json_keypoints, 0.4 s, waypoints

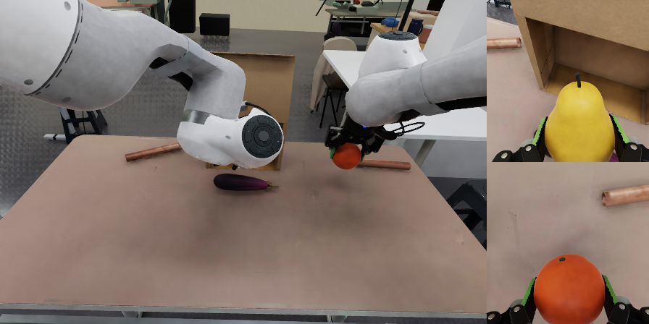R 551 -276 106, 17 -3 -98, -17 -99 0, 76. L 536 43 103, 73 15 -66, 32 -93 15, 75. Camera -64 33 559, 78 -2 -62, 1 -100 4
{"right": {"points": [530.0, -271.5, 223.7, 559.1, -228.3, 105.4, 542.8, -323.0, 105.8]}, "left": {"points": [448.5, 25.2, 183.1, 551.8, -1.5, 110.5, 521.2, 87.2, 96.3]}}

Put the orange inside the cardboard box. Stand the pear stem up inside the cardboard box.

{"right": {"points": [530.9, -271.1, 222.6, 556.3, -247.3, 104.4, 546.9, -302.1, 104.5]}, "left": {"points": [460.8, 27.0, 142.8, 569.9, 23.3, 86.0, 557.5, 76.3, 84.8]}}
